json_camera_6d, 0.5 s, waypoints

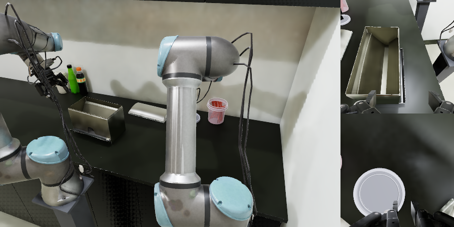R 65 -15 1287, 1 84 54, -93 20 -30, 26. L -520 -79 1097, 53 81 24, -42 50 -76, 87. Camera 744, -1 -84 -54
{"right": {"position": [0.065, -0.015, 1.287], "rotation": [0.360, 0.500, -0.787, -0.933, 0.201, -0.299], "gripper": 0.026}, "left": {"position": [-0.520, -0.079, 1.097], "rotation": [0.741, -0.301, -0.601, -0.416, 0.497, -0.762], "gripper": 0.087}}

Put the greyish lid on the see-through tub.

{"right": {"position": [0.068, 0.020, 1.293], "rotation": [0.360, 0.503, -0.786, -0.933, 0.202, -0.297], "gripper": 0.026}, "left": {"position": [-0.520, -0.079, 1.097], "rotation": [0.741, -0.301, -0.600, -0.415, 0.496, -0.763], "gripper": 0.087}}
